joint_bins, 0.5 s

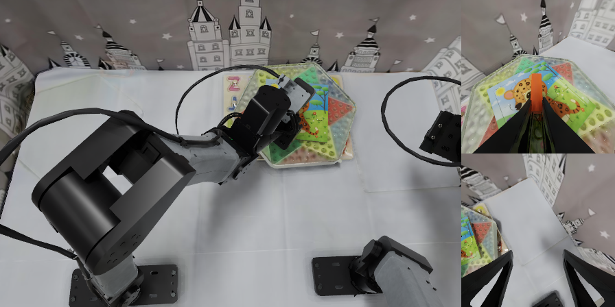R joints -33 56 50 -54 -1 -2, 206 -361 170, 43 -26 -86, -51 -86 0, 75. L joints -46 107 47 29 -1 -1, 334 -115 72, 61 -61 -51, -71 -71 1, 16. Camera 10 38 684, 35 -3 -94, -4 -100 1

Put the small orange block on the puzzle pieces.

128 128 128 128 128 128 194 127 128 128 128 128 127 22
